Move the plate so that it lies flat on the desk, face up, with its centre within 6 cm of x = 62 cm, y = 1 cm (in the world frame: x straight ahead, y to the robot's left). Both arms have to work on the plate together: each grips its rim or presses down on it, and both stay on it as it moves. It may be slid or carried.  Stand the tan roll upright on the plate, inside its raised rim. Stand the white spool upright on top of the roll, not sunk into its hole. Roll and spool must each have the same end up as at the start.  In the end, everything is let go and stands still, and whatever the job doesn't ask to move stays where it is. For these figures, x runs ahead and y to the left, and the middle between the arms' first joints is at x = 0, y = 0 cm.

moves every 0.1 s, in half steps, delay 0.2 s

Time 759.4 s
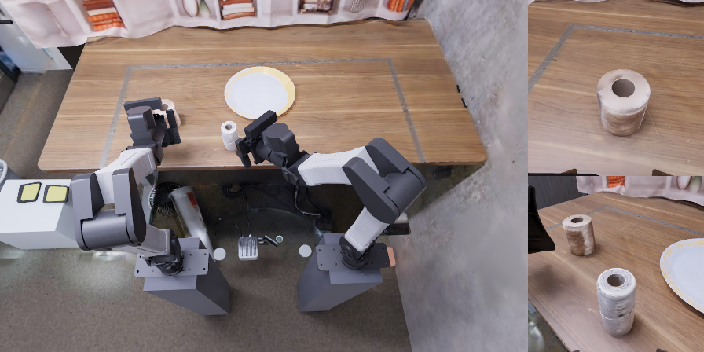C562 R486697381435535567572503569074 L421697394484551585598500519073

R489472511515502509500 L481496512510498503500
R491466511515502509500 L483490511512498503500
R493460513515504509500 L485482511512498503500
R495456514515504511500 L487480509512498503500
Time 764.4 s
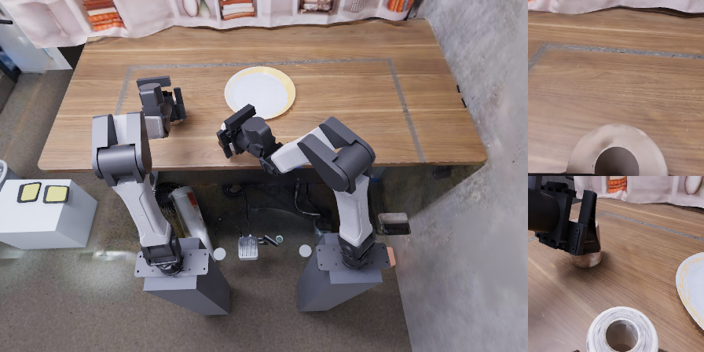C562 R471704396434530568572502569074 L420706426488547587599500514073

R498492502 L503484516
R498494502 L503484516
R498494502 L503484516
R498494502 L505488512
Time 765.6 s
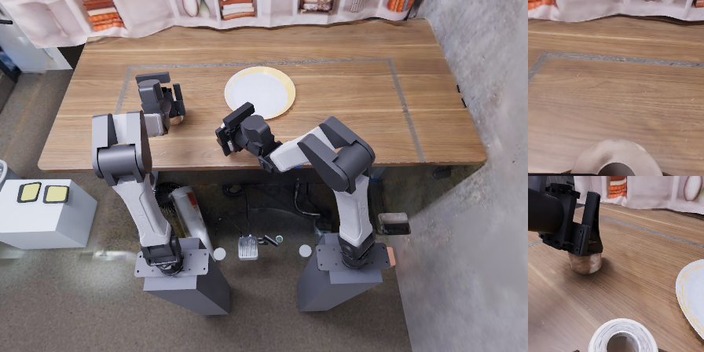C562 R470702397433529569572501569074 L420703428488545588599500514073

L504504498
L504504498
L502504498
L502504498
L502504498
L502504498
L502504498
L502504498
R500498500500500500460 L502504498498500500460
R500498500500500500460 L502504498498500500460
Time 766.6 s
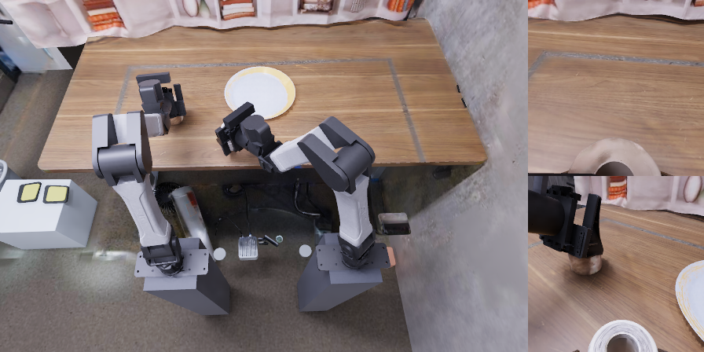C562 R470702397433528569572501569074 L420703428488545588599500513073

R500500500500500500460 L502502498500500500460
R500500500500500500460 L502504498498500500460
R500500500500500500460 L502504498498500500460
R500500500500500500460
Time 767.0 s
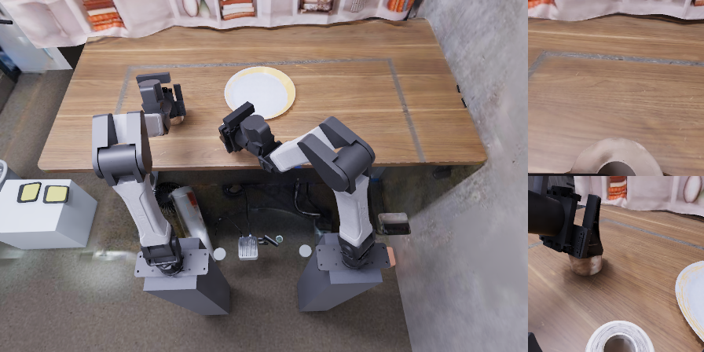C562 R470702397433528569572501569048 L420703428488545588599500513068

R500484500 L506478499
R502470500 L508454501
R506442501 L539428511500506500490
R512418501498502500490 L566402521504512500490
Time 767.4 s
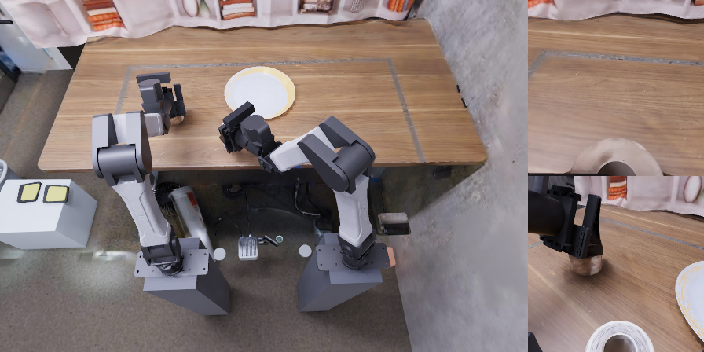C562 R470702397433528569572501569048 L421703428488547588599500513068

R526404502500506500490 L583404527508514499490
R536400503502508502490 L587414529512514501490
R544414502500510500490 L580432525512512499490
R542450502496508498490 L548448516510504499490
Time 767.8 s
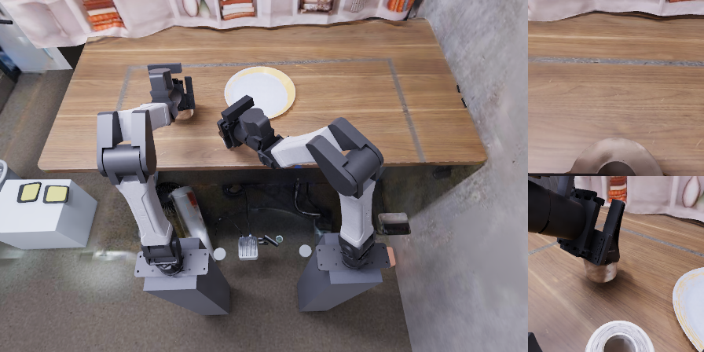C562 R470696397434529569572501569048 L430699431495550586600500506068

R554468503494510497490 L544456520508504499490
R564474501494512497490 L550462526508504499490
R574468500494514497490 L565468533508506499490
R562472497496512498490 L552482526506504498490
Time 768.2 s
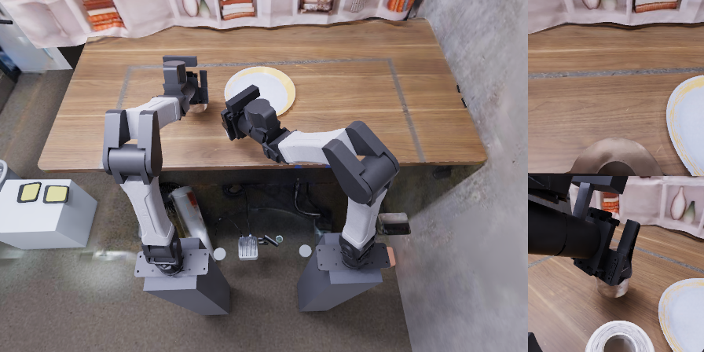C562 R474686398435527571574501567048 L443694434503548587600500496068

R566480492496512496490 L554492522502504498490
R569492488492512495490 L552496524500504498490
R581498487489514493490 L563488531502506498490
R567498488492512495490 L550484524504504498490
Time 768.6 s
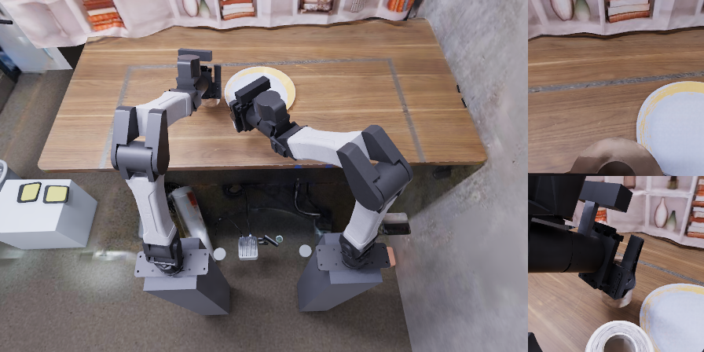C562 R482679401439525576578501562048 L455692438510547588599501488068

R567492488492512497490 L554482524504504498490
R569492486492512495490 L556484525504506498490
R577490486490514495490 L567484535504506498490
R565496487492512497490 L550488524
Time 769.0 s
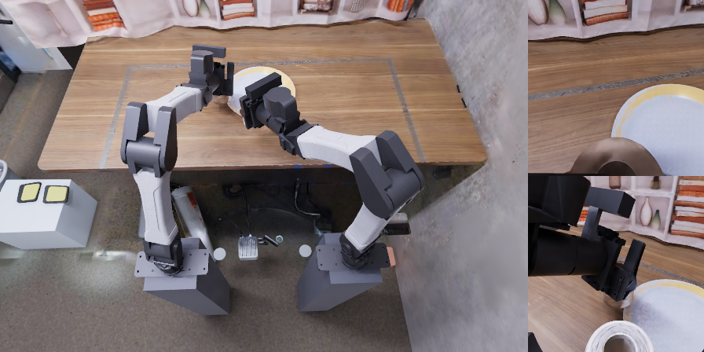C562 R489676402444526579582501558048 L466691442516547587598501482068

R565496485492512497490 L554488522502506498490
R567500482490512495490 L556486523502506498490
R577498484490514495490 L567482533502508498490
R565500485490512497490 L552486524502506498490
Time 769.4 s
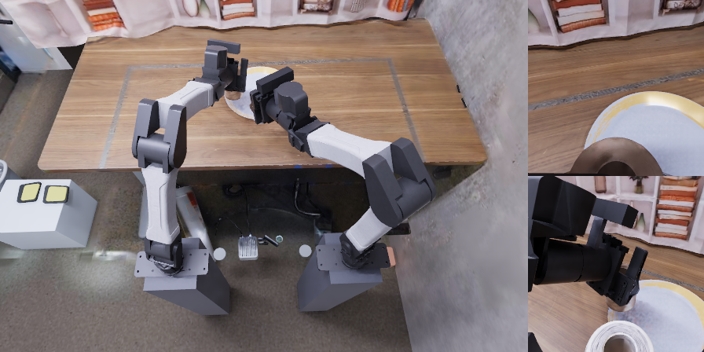C562 R497672403449526582585500553048 L477690446522546586597501475068

R561500483492510497490 L556498519502506498490
R557504481490508495490 L550508518500506498490
R557506481490508495490 L548512522500506498490
R553504482490508497490 L546512518500506498490
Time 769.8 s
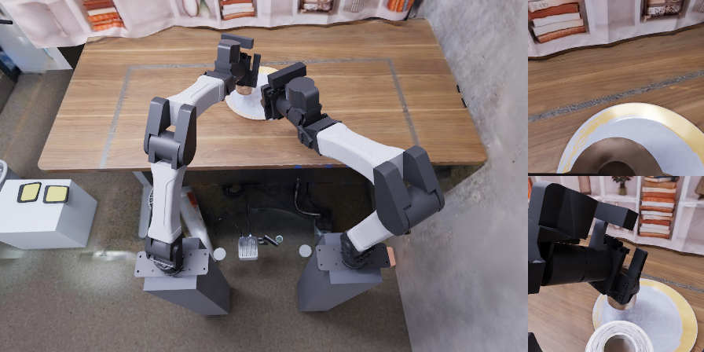C562 R505669403454527585588500548048 L487689450527545585595501470068

R541504481492504497490 L533506513
R532504479492504497490 L521504510
R528504480494502499490 L513506509504502498490
R528502480494502499490 L507508509
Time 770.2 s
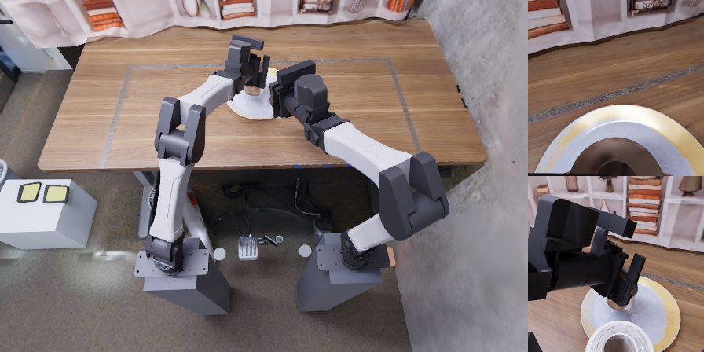C562 R511668404458529586590500544048 L494693452529547583594501466068

R529498482 L507510511
R527500482 L509508511506500498490
R525500482494502499490 L509506511508502495490
R522500480 L511502513508502495490
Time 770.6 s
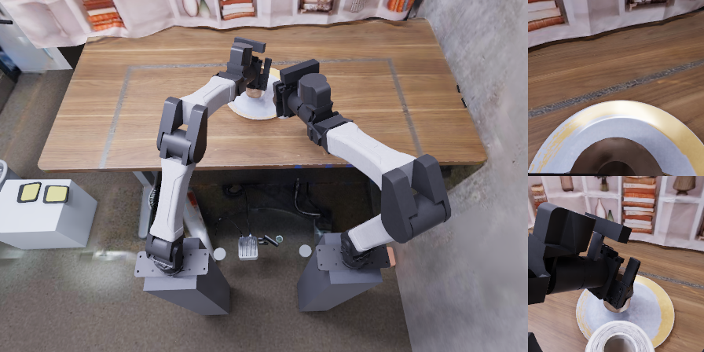C562 R514667404460529587591500542048 L495696452530548582594501466068

R518498480 L511498513510502495490
R517496483 L509496513510500495490
R515496483 L507492513510500495490
R513496483 L507488513510500495490
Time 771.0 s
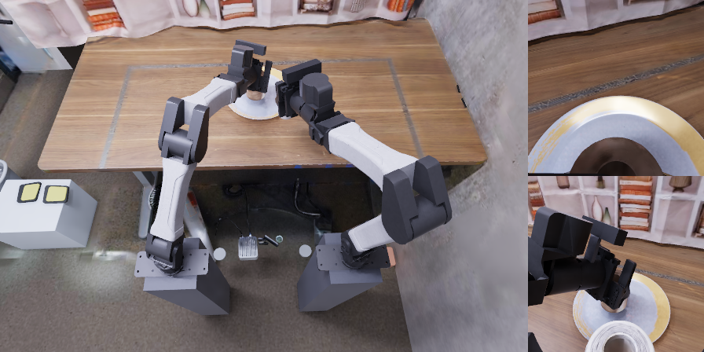C562 R515668404461531587591500541048 L495699452530549582594500465068

R511494483 L505488514510500495490
R511494483 L505488514510500495490
R511494483 L505488514510500495490
R511494483 L505488514510500495490
R511494483 L505488514510500495490
R509496485 L505490512510500497490
R505500486 L503492508506498498490
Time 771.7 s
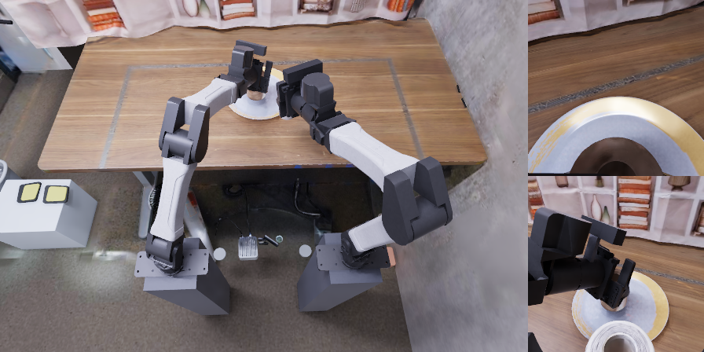C562 R516668403462531587591500540048 L496698452531548582594500465068

R505504488
R505504488
R505502488 L500504498
R505504488 L500504498
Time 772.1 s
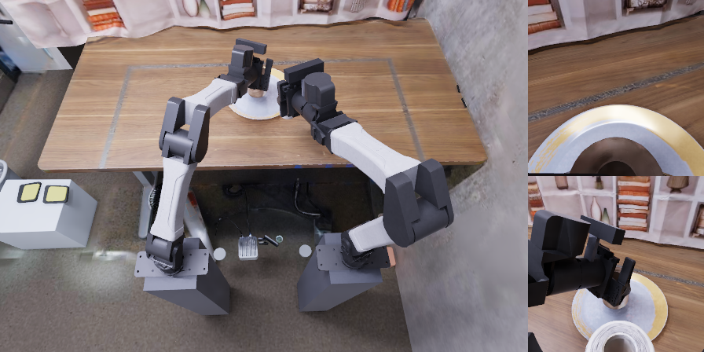C562 R516667403462531587592500540048 L497697453531545584594500465068

R505502488 L500504498
R505502488 L498504498
R505502488 L498504498
R505502488 L498506498
R505502488 L498504498
R505502490 L498506498
R503506492 L498504498
R501512494 L498506498
R502514496 L498504498
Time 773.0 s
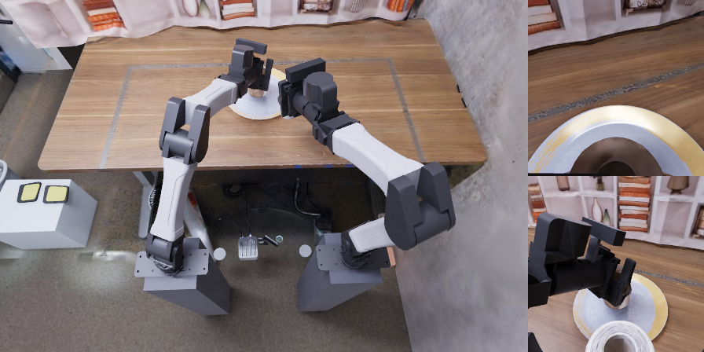C562 R517666402461530587591501541048 L497697453532545584594500465068

R502514496 L498506498
R502514496 L498506498
R502514496 L498512498
R502514496 L500518498
R502512496 L500520498496498500490
R502510498 L500526496
R500504500 L500530496494498502490
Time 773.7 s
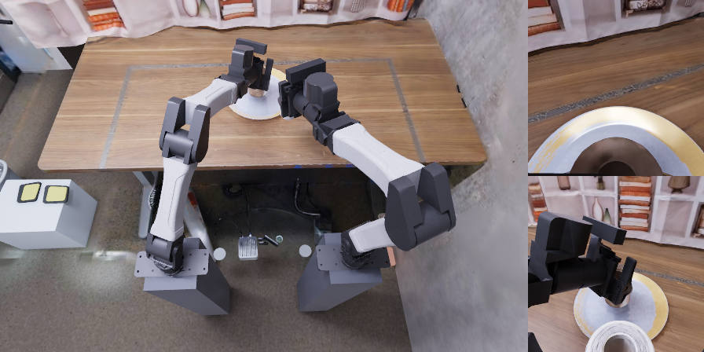C562 R517666402461531587591501541048 L497697454532544584594500465068

L500526496494498502490
L498524496
L498522496
L496518496496498502490
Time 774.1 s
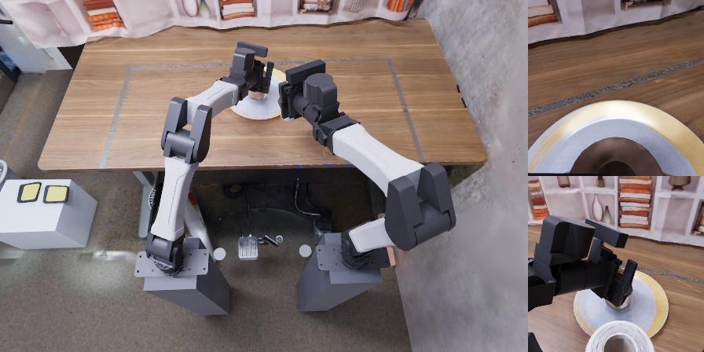C562 R517667401461532586591501541048 L497701453532546583593500465068

L496520496
L496524496494498502490
L496524496494498502490
L496526496494498502490
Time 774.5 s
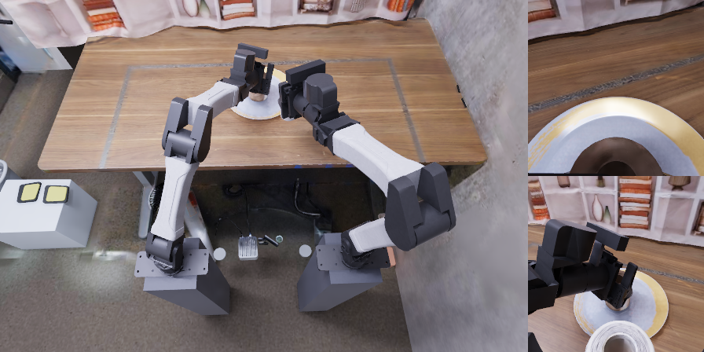C562 R517667401461532586591501541048 L497702453531547583593500464068

L496528494494498502490
L496530494492498503490
L495536492492498503490
L500500500500500500490
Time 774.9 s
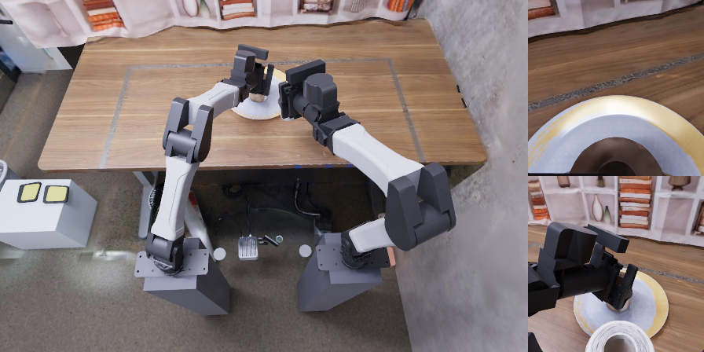C562 R517667401461532586591501541048 L497703454531547583593500464068

hold
hold
hold
L500502498498500500514
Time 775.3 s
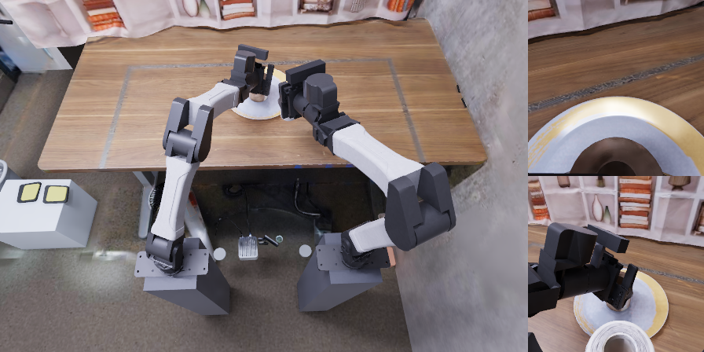C562 R517667401461532586591501541048 L498703454532546583593500464068

L500502498498500498507
L495498488498500498506
L490496479
L483494459
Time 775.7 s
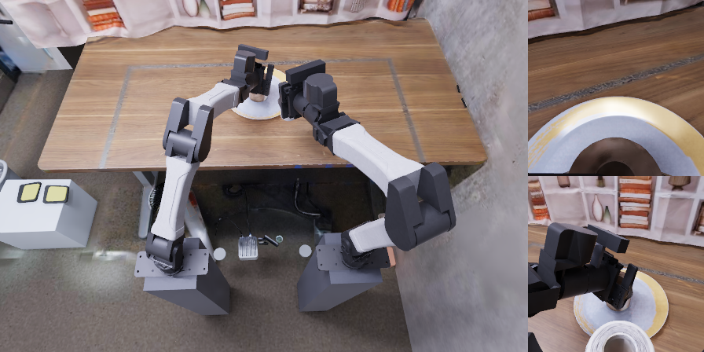C562 R517667401461532586591501541048 L498703454532546583593500464070

L477482442
L472448430
L472406434514500495500
R494496521 L473392436515500493500
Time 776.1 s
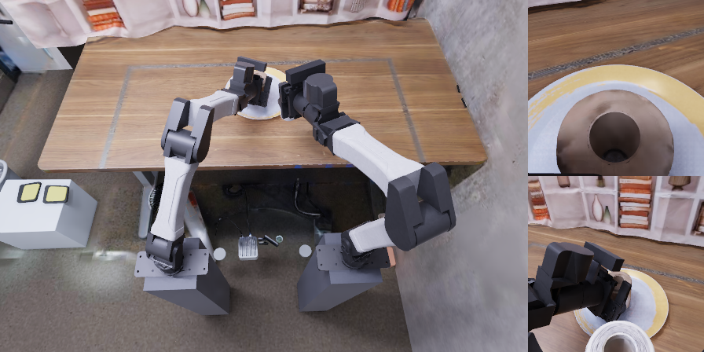C562 R517667401461532586591501541048 L495712446531553579593500464072

R487490541 L473394444515500493500
R478482568502500500490 L472406454515500493500
R473468587 L466422457512500495500
R473460585508498503490 L465436461510500495500
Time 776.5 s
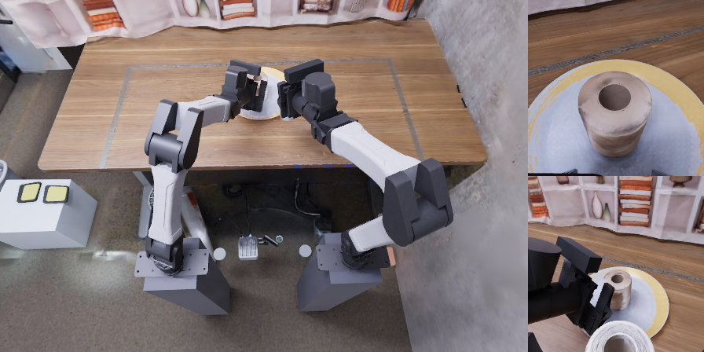C562 R516669404461533586591501541048 L491704436531551580593500464072

R469466585506498503490 L457444465508502497500
R467476583506498503490 L447444470508500497500
R463482585 L440444475510500497500
R459490584 L440438473510500497500
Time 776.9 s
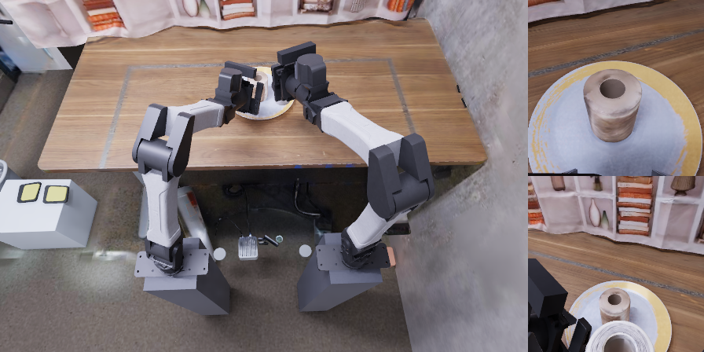C562 R513666415461532586591501541048 L489700430533549581593499462072

R457492586 L445436470508500497500
R457494582504502502490 L451436470508500499500
R457494580 L453438466
R457496580 L448448460502498500500
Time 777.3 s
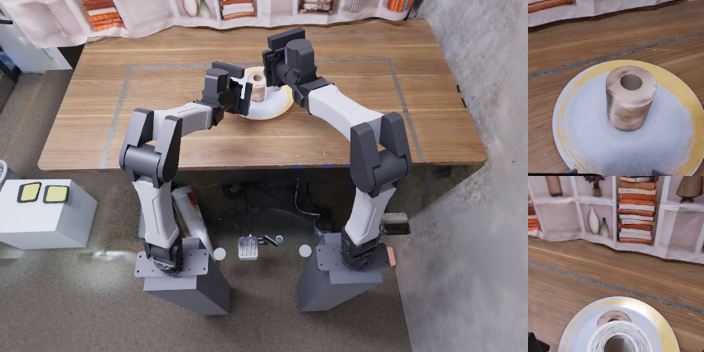C562 R506666431460530587591501541048 L481696426533547581593498463072

R457494580 L446456458
R458506572500502502490 L446464456
R463518561 L450472454494498502500
R468528549 L456480456494498502500
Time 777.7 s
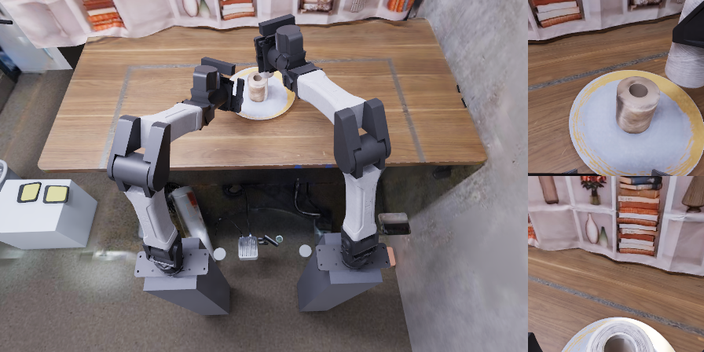C562 R500665444460528587591501541048 L475688424534544583593499463072

R469530541 L462484457494500502500
R476520528 L467490463492500503500
R479516516 L469490464492500503500
R483516509 L471490466494500502500
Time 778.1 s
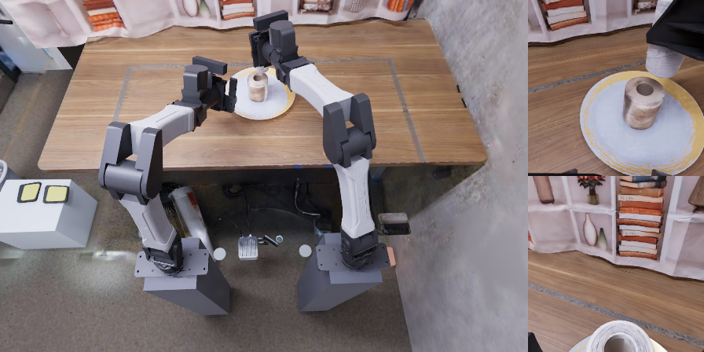C562 R497669453460528587591501541048 L471686421533543584593499464072

R485516507 L473488466
R483522507502502502490 L473486468
R483524509 L473488468
R483528509 L473488468
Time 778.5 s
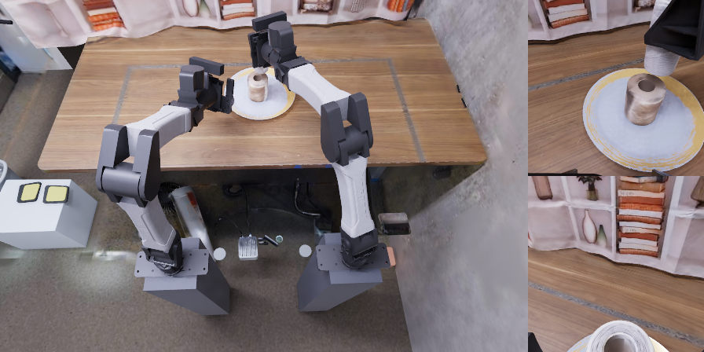C562 R497671453460529587591501541048 L469685420534544583593499463072

R483530509 L473490468494498502500
R485528509 L475490470494498502500
R485524507 L480492472494498502500
R485518507 L482492473
